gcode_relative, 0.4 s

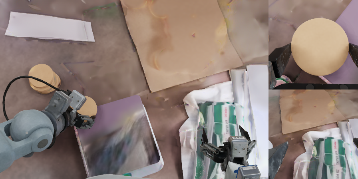R 309 -202 233, 82 13 -56, 17 -99 1, 101. L 341 208 144, 42 -22 -88, -48 -88 -1, 84. Camera 99 24 1192, 29 3 -96, 10 -99 0

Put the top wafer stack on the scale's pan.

T2 G91 G1 X-32.4 Y-49.4 Z3.5 A-0.1 B0.0 C0.0 S67.8
